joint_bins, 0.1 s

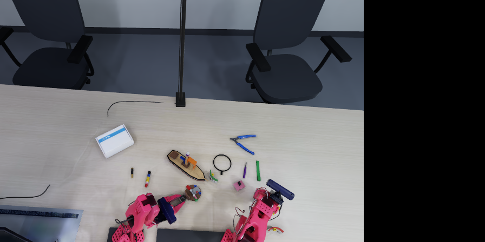R joints 35 -50 63 44 -79, 144 -299 66, 44 -32 -84, 47 88 -9, 14. L joints 57 25 80 -80 93, 123 15 18, 51 -74 -43, -83 -56 0, 19. Camera -105 24 878, 57 0 -82, 4 -100 3

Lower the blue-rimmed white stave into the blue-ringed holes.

129 127 129 126 128 28 128 128 128 128 128 0
